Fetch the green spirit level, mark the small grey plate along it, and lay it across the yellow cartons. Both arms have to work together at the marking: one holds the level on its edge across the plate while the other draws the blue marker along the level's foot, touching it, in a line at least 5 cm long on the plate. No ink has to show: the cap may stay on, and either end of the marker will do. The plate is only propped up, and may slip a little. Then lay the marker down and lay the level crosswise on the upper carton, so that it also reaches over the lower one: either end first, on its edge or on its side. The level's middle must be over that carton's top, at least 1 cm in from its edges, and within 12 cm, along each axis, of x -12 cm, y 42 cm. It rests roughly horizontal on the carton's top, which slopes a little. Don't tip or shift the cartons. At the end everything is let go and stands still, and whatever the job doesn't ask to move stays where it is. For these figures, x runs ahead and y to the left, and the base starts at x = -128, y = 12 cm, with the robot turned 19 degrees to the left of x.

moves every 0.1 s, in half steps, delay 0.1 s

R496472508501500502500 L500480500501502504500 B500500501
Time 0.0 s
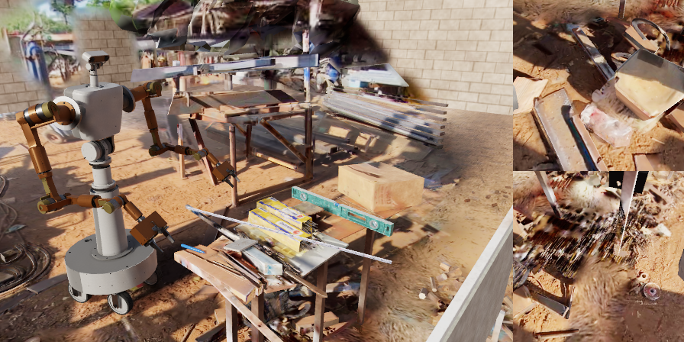C520 R400726618569569477465503406084e270689659 L462736829569568474463502407084e335691881 E500530

R494442513501498504500 L501456504502502506500
R492412520499496504500 L502436506505502507500
R490390525500496506500 L500422506505504509500
R488386532501496508500 L501416508504504511500e558486524
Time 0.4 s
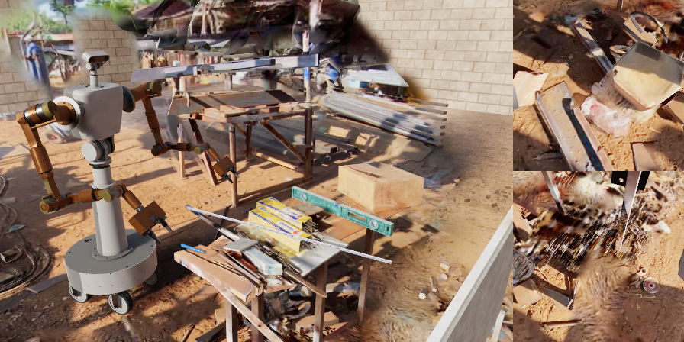C520 R398712622566572479467503406084e273689659 L461727830564573475461502408084e340690883 E500530

R490380538500496506500 L503412508504504511500
R489390557500496506500 L503412508506504511500
R489398574500494506500 L503410508506504511500
R487418594501494508500 L504410505506504511500
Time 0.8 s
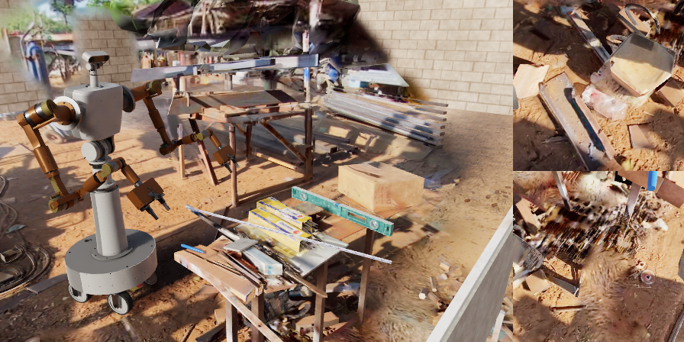C520 R395691630562576480468501405084e283686658 L461712830556579476458502409084e351687885 E500530

R488434602501496508500 L504412505506504511500
R489444610502496506500 L513414508504504511500
R488454615502494506500 L524414508503504509500
R490456619500494506500 L541420507505504509500
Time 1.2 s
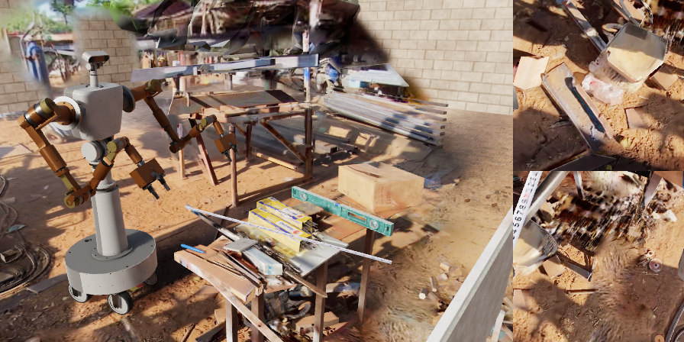C520 R391675654557580484471501404084e296682668 L462692831546586477454501411084e371679883 E500530

R488456621501494508500 L552428509506504511500
R488458619501494508500e554472532 L561438510504504511500
R489456617500496506500e556468525 L569444509504504511500
R489460604500494506500 L567454508505502509500
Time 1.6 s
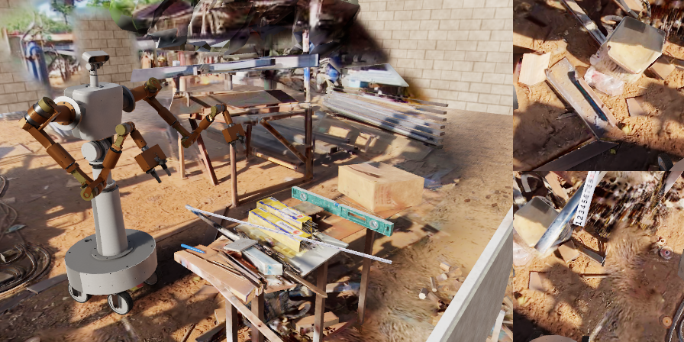C520 R388666680552584486474501404084e306677678 L472679832537591479450500414084e390668879 E500530

R491466593499494504500 L560462508505502507500
R494472572499496504500e538472516 L548468508502502506500
R497478556e534476500 L537476508502500506500
R500486534 L525482506
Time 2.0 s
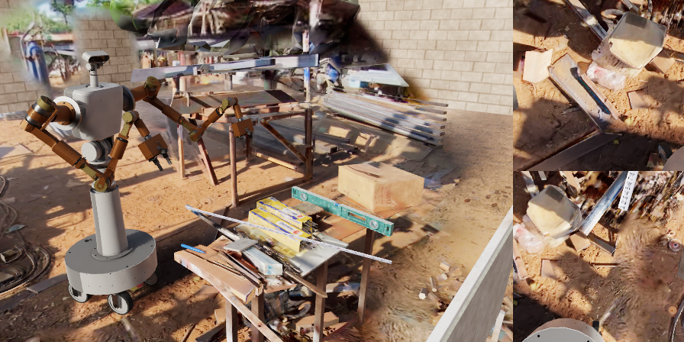C520 R385660698549586488476501403084e315671685 L483672833530593480447499415084e402656875 E500530

R499492522500498500500 L517488505
R502496510e513492489 L508494505
Re509494484 L504496505
R503500497 L502498506
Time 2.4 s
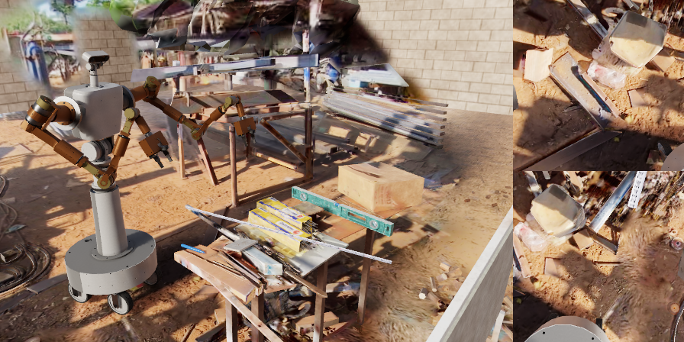C520 R385658702549587489476501403084e318669685 L486670833529594481447499415084e405653874 E500530

L502498506
L502498506
L501498504
hold
B505499498
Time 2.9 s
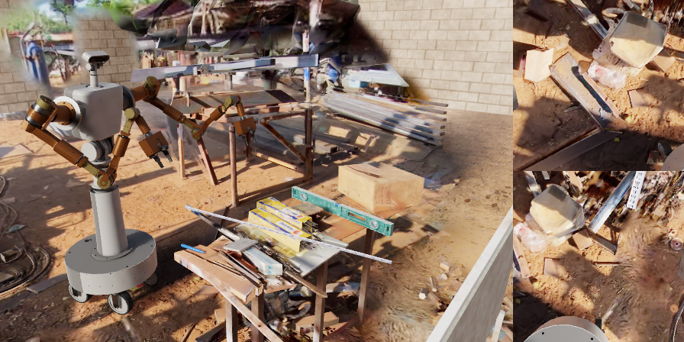C520 R385658702549587489477501403084e318669684 L486670833529594481448499415084e405653874 E500530

B510498497
B515497496
B518496495
B519496495
B519496494
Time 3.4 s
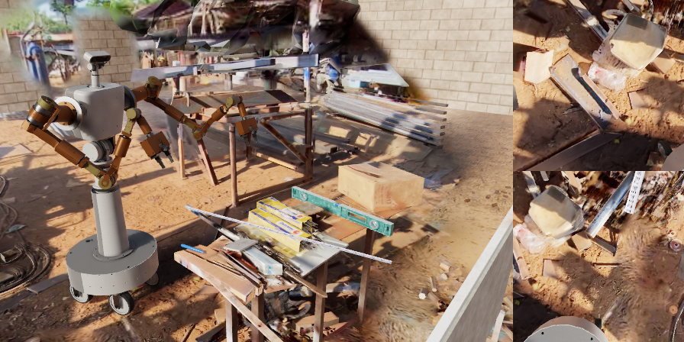C520 R388658700549587488476500403084e320669682 L489670831529594481447499415084e408653872 E500530

B519496494
B519495494
B519495494
B519495494
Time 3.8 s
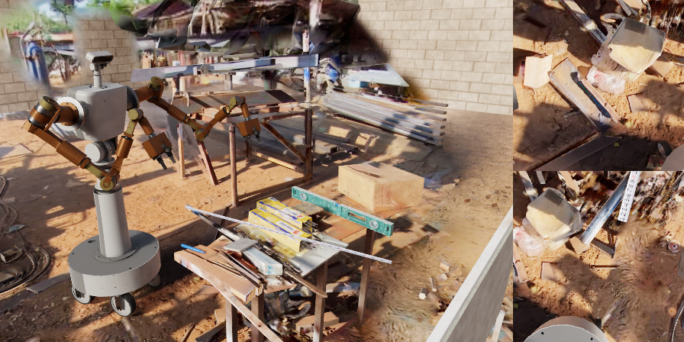C520 R391658696549587488475500403084e324669679 L494670826529594481446499416084e413653868 E500530

B519496494
B519496494
B519496494
B518495494
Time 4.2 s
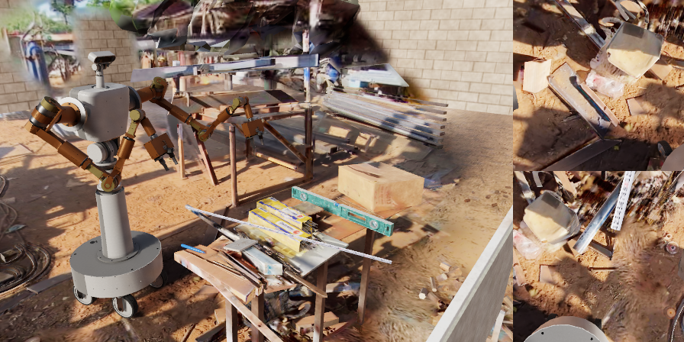C520 R394658692548587487474500403084e326669676 L498670821528594480446499416084e418653864 E500530

B518495494
B519495494
B519496494
B519496494
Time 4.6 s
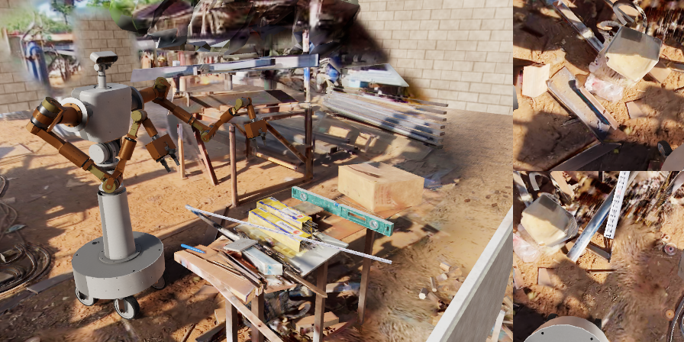C520 R397658688548587487473500404084e330669673 L503670815528594480444499417084e424653860 E500530

B519496494
B519496494
B519495495
B519495494
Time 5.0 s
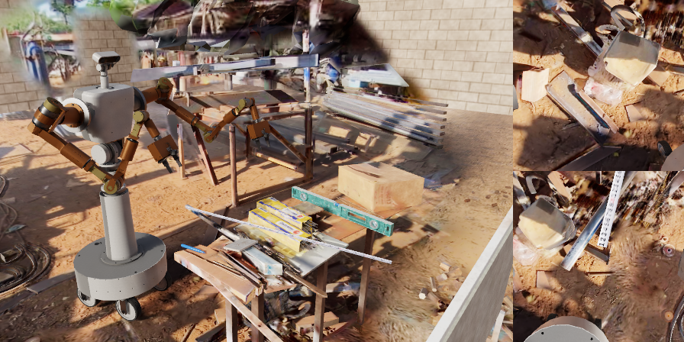C520 R401658684548587486472500404084e333669669 L508670810528594480444499417084e429653855 E500530

B519495494
B519496494
B519496494
B519496494
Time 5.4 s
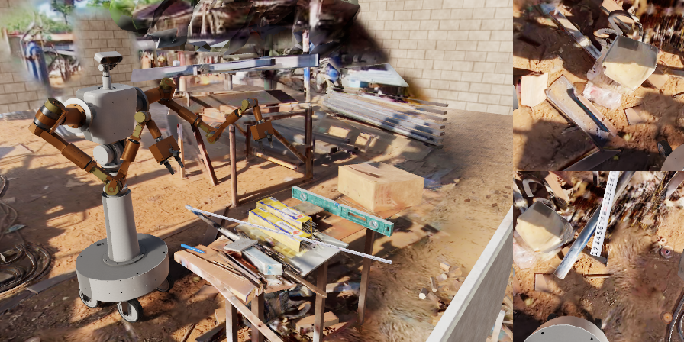C520 R403658680548587486471500404084e335669666 L512670805528594479443499418084e433653851 E500530

B519496494
B519496494
B518495494
B518495494
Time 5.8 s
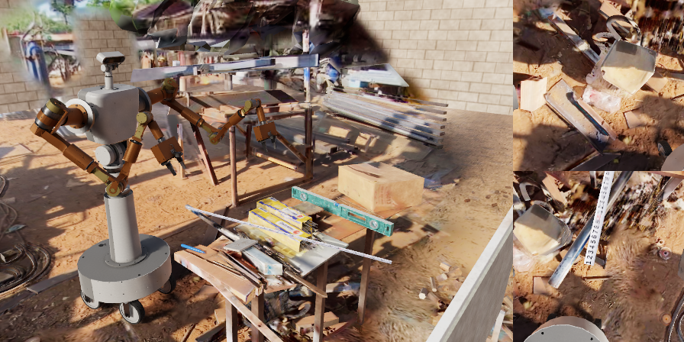C520 R407658676548587485470500405084e338669663 L517670800527594479442499419084e438653847 E500530

B518495494
B519496494
B519496494
B519496495
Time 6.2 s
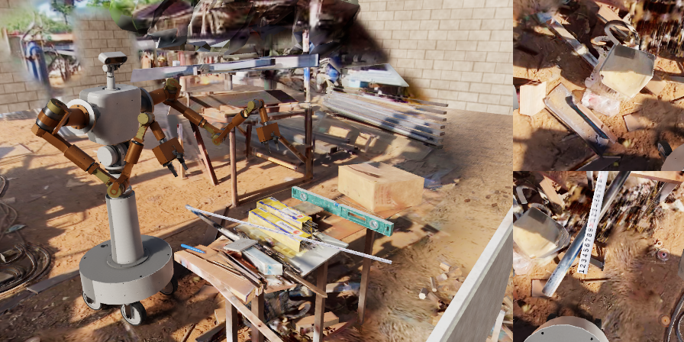C520 R410658671548587485469500405084e341669659 L522670794527594479441499419084e444653842 E500530

B519496494
B519496494
B519496494
B519495494
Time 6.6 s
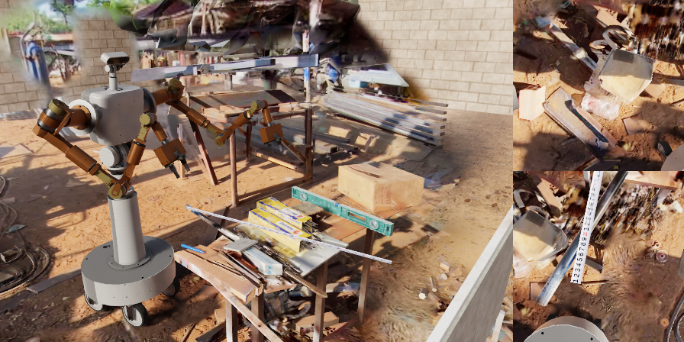C520 R413658667547587484467500405084e344669656 L526670788527594478440499420084e449653837 E500530

B519495494
B519495494
B519496494
B519496494
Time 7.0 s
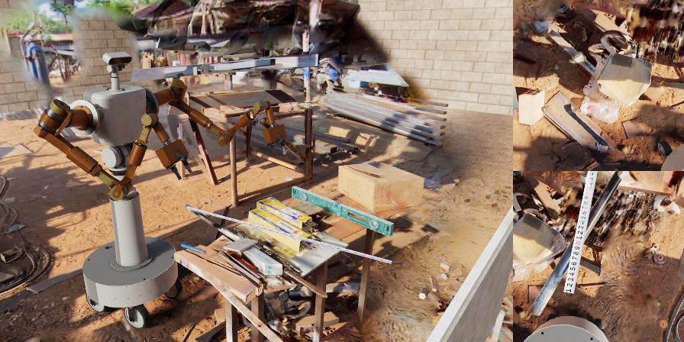C520 R416658663547587484466500406084e347669652 L530670783527594478439499421084e454653832 E500530

B519496494
B519496494
B519496494
B519496495
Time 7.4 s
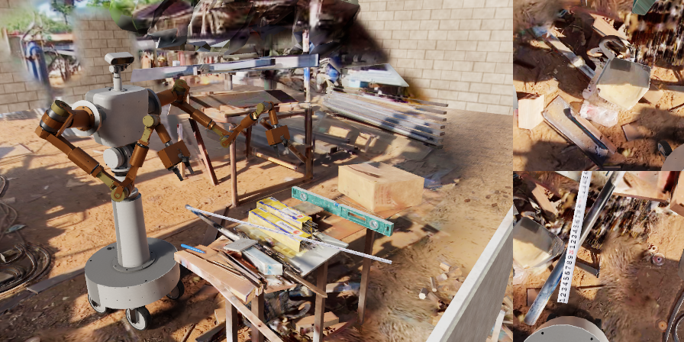C520 R419658658547587483465500406084e350669649 L535670777526594478438499422084e459653828 E500530

B519495495
B519495494
B519495494
B519496494
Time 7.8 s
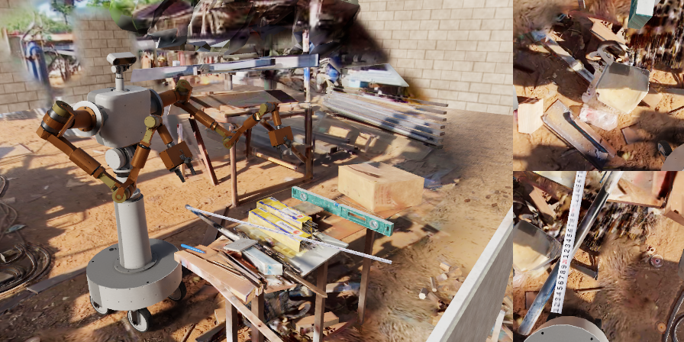C520 R422658654547587483464500407084e353669645 L539670772526594477437499422084e463653823 E500530

B519496494
B518496494
B518496494
B518496494
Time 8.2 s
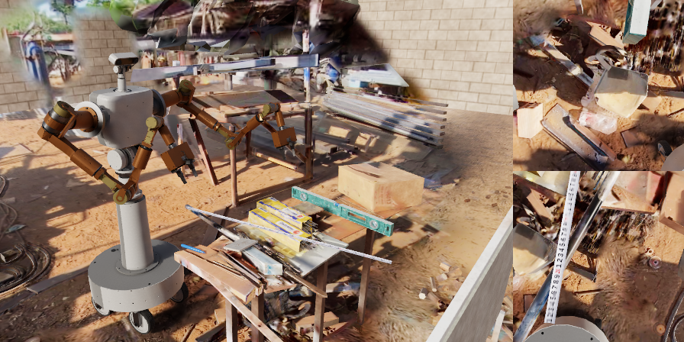C520 R424658650547587482463500407084e356669642 L543670766526594477436499423084e468653818 E500530

B519496494
B519496494
B519495494
B519495494
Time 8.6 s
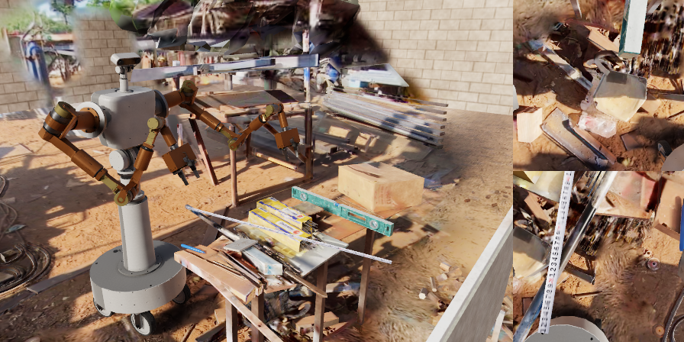C520 R427658646546587481462500407084e358669639 L546670761526594477436499424084e472653814 E500530

B519495494
B519496495
B519496494
B519496494
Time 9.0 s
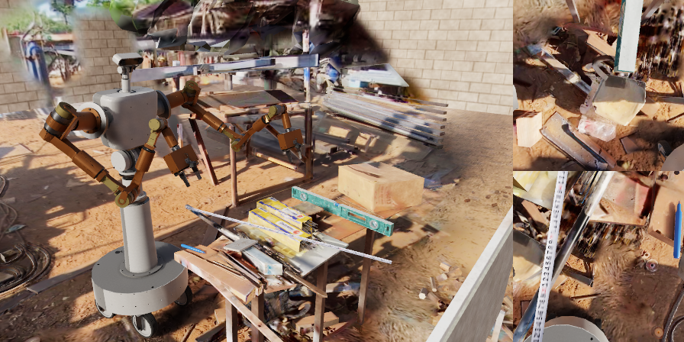C520 R430658641546587481461500408084e361669634 L551670754525594477435499424084e477653808 E500530

B519496494
B519496494
B519496494
B519496494
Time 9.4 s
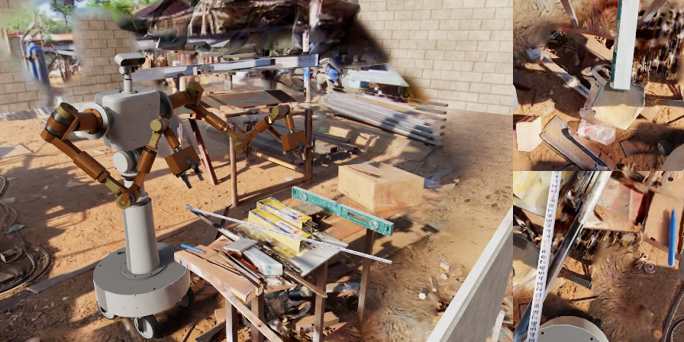C520 R433658637546587480460500408084e363669631 L555670748525594476434499425084e482653803 E500530

B519496494
B519495494
B519495494
B519495495
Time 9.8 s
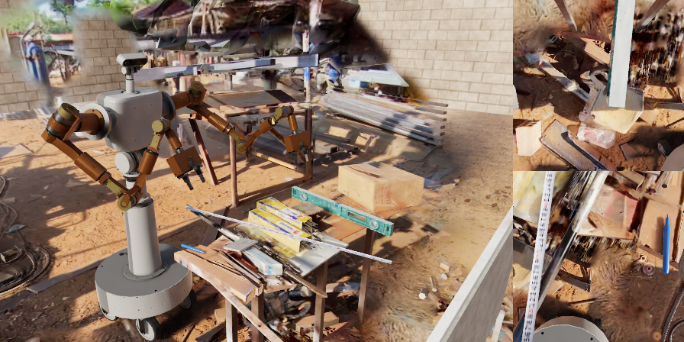C520 R435658633546587480459500409084e366669628 L558670743525594476433499426084e486653799 E500530

B519496494
B519496494
B519496494
B519496494
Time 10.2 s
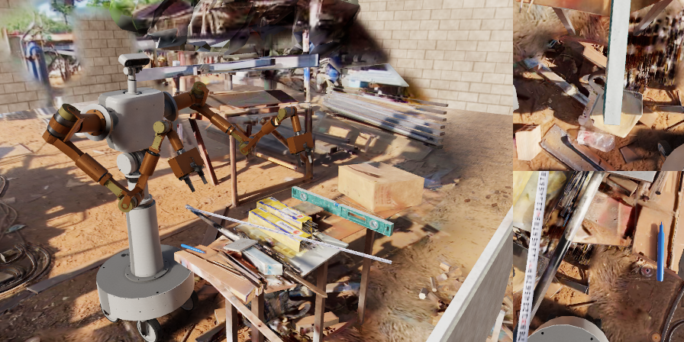C520 R438658628546587479458500409084e368669623 L563670737525594476432499427084e491653793 E500530

B519496494
B519496494
B519496494
B519496494
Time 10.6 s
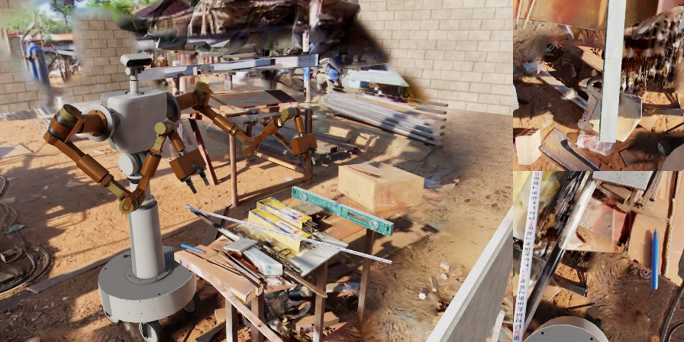C520 R440658624545587479457500410084e371669620 L566670731524594475431499427084e495653789 E500530

B519496494
B519496494
B519495494
B519495495
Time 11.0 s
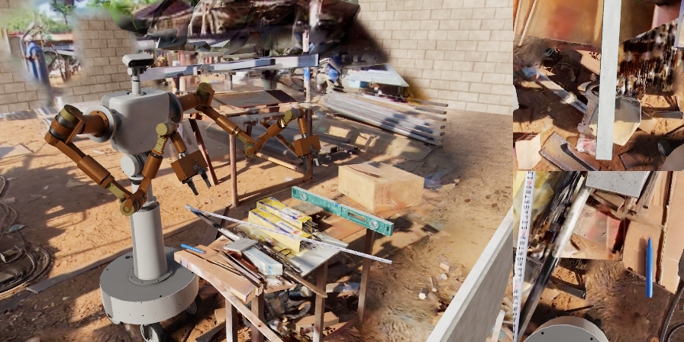C520 R442658619545587478456500410084e373669616 L570670725524594475430499428084e499653783 E500530

B519495494
B519496494
B519496494
B519496494
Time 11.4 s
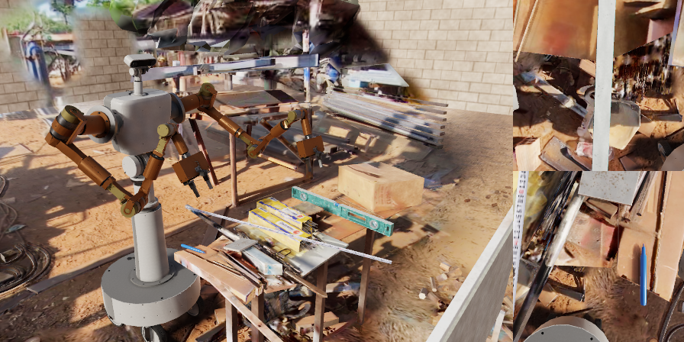C520 R445658614545587478455500411084e376669612 L574670718524594475430499429084e504653777 E500530

B519496494
B519496494
B519496494
B519496495
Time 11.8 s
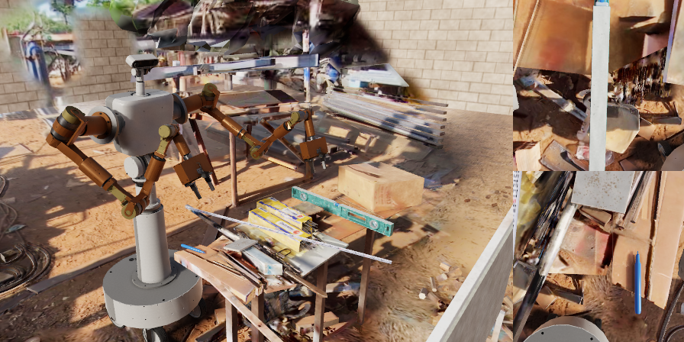C520 R447658610545587477454500411084e378669608 L577670713523594475429499430084e507653773 E500530

B519496495
B519496494
B519496494
B519496494
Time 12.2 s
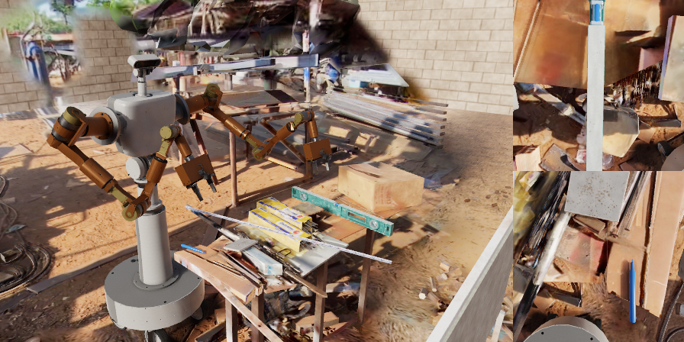C520 R450658605544587477453500412084e380669604 L581670707523594474428499431084e512653767 E500530

B519496494
B514497496
B509498498
hold
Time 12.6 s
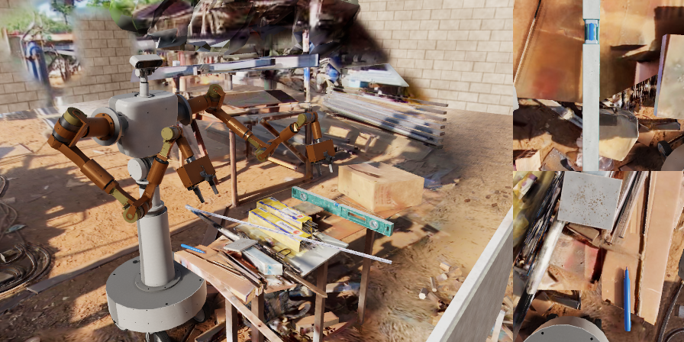C520 R452658600544587476452500412084e382669601 L584670701523594474427499431084e516653762 E500530

hold
hold
hold
R489526495499500498494 L507520495
R477554492498500497494 L515538490
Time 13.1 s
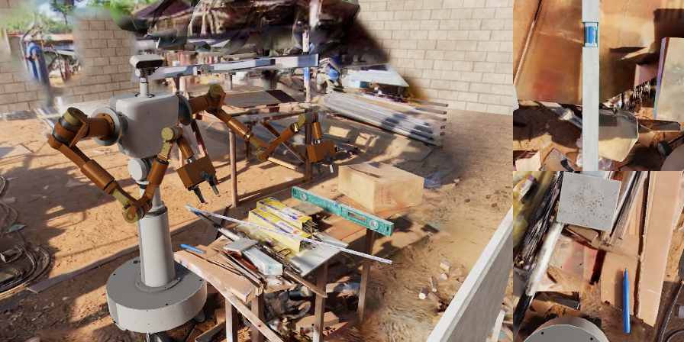C520 R452658600544587476452500412084e383669600 L584670700523594474427499431084e516653761 E500530

R464584486497500495487 L520556486501502502495
R454604483495500493488e378568466 L525568483501502502495
R447614481494502492484e360564461 L526576482501500502495
R447616481494502492486 L526576482
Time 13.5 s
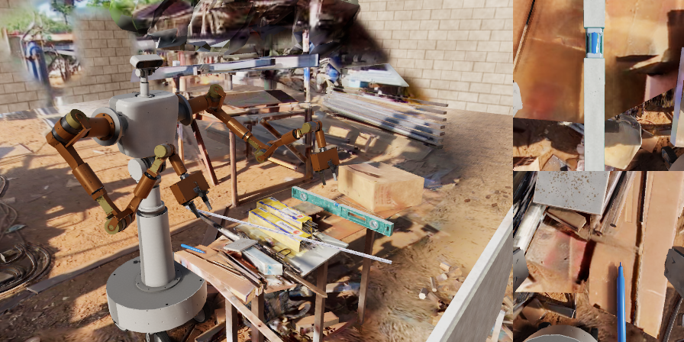C520 R446674598548584474452500412069e365681597 L589680698523594474427499432080e515655761 E500530

R454606483495500493486 L525570483
R460596484495500496489 L520562483
R474578491497500500491 L515546487500502500495
R490558497500500500494 L512536489500502500495
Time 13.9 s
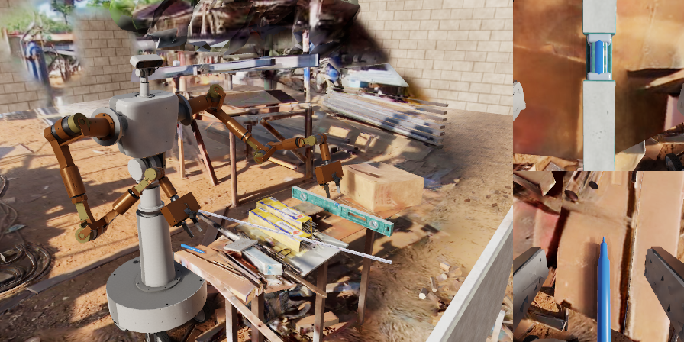C520 R437697594553579471452500412047e335690593 L594697694522594474427499432075e514656759 E500530

R496538498 L510524493
R497526500 L505514497
R499512498 L502506496
hold
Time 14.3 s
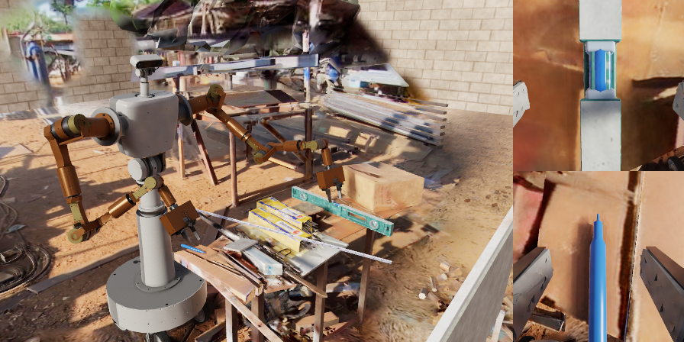C520 R436705593553579471452500412044e329691593 L596701692522594474426499432072e513656757 E500530

hold
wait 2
R503516500 L498518504
R504532502500502497500 L493538507
R503532500 L493538505
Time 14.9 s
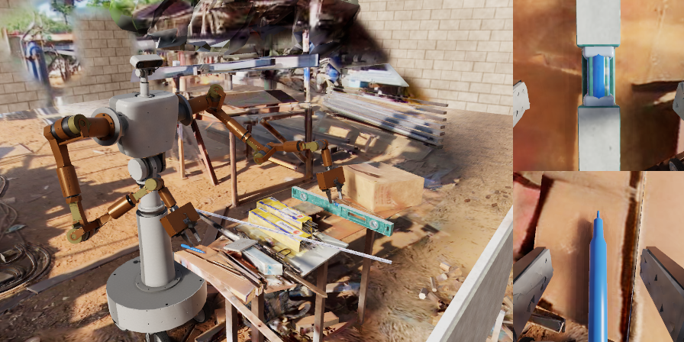C520 R436707593554579470452500413044e327691593 L596704692522594474426499432072e513656757 E500530

R500528500 L497532502
R500520500 L498522501
R499514498 L498516501
R499508498 L500510500
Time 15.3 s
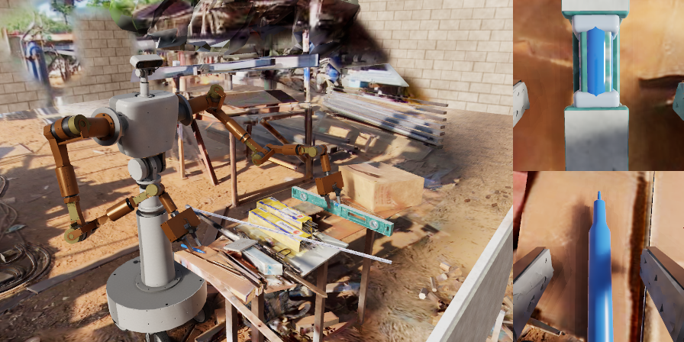C520 R436712593554579470451500413044e324691593 L595710692522594474426499433072e511658758 E500530

R500504500 L500506500
hold
hold
hold
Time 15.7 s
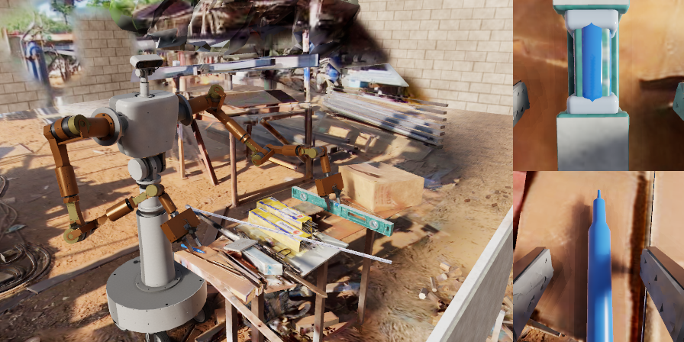C520 R436713593554578470451500413044e324692593 L595711692522594474426499433072e511659758 E500530

hold
R500502500500500500460 L500500500499498498460
R500502500500500500460 L501500502499498498460
R497504500500498500477 L500502503500500500460
R496500501500500500490 L500500500500500500463
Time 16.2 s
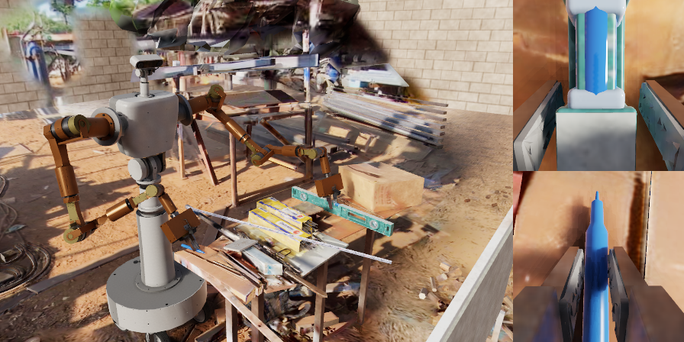C520 R437713593554578469451500413011e324692593 L595712693522594474427499432037e511659758 E500530

R497500500500500500490 L500498500500500500476
R500500500500500500490 L500498500500500500475
L500500500500500500475
R501474502 L500480500
R500448500 L500460497
